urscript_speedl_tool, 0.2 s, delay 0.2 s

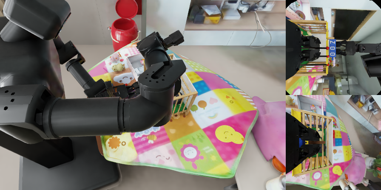R 139 662 586, 47 87 16, 32 0 -95, 12. L 28 723 550, 94 -16 31, 32 1 -95, 8. Camera 915, 0 83 56, 100 0 0

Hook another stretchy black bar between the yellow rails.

speedl(in_tool([0.000, 0.000, 0.000, 0.00, 0.00, 0.00]), a=5) # right
rq_move(255) # right
speedl(in_tool([-0.006, 0.002, 0.050, 0.01, -0.34, 0.02]), a=5) # left
rq_move(255) # left
